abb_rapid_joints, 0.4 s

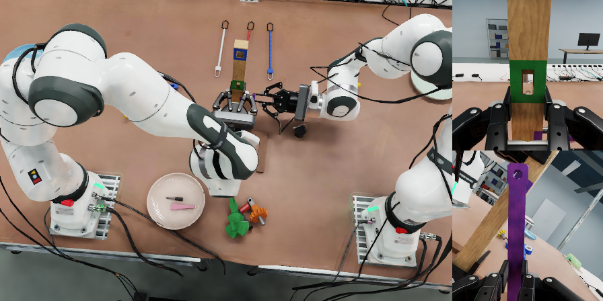R joints 10 35 20 -136 118 105 151, 366 -47 128, 6 100 1, 84 -6 54, 20. L joints -52 24 -34 -130 105 80 -151, 311 19 271, 100 -5 6, -5 -100 2, 37. Camera -283 21 1153, 39 2 -92, 8 -100 1
T_ROB_R: MoveAbsJ [10.2,34.7,19.8,-135.7,118.3,104.8,151.1], vmax, fine, tool0;
T_ROB_R: g_MoveTo 20.2;
T_ROB_L: MoveAbsJ [-52.2,24.4,-34.3,-130.2,105.5,79.6,-150.8], vmax, fine, tool0;
T_ROB_L: g_MoveTo 37.2;

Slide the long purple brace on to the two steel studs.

T_ROB_R: MoveAbsJ [10.3,35.3,19.8,-135.2,118.2,104.8,151.4], vmax, fine, tool0;
T_ROB_R: g_MoveTo 0.0;
T_ROB_L: MoveAbsJ [-52.1,25.2,-34.3,-130.2,105.4,80.5,-151.2], vmax, fine, tool0;
T_ROB_L: g_MoveTo 0.0;
